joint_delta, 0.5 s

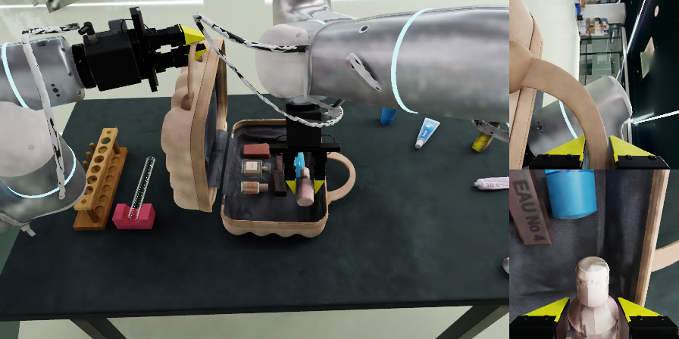R joints 45 -64 -26 78 -2 2 43, 571 -68 89, -38 -5 -92, -9 -99 9, 35. L joints 58 -50 -71 122 13 75 -12, 649 123 376, 35 -94 -2, -2 -3 100, 14. Camera 99 20 699, 65 2 -76, 0 -100 -3

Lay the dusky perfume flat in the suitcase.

R477504524515514531462465 L500500500500500500500486
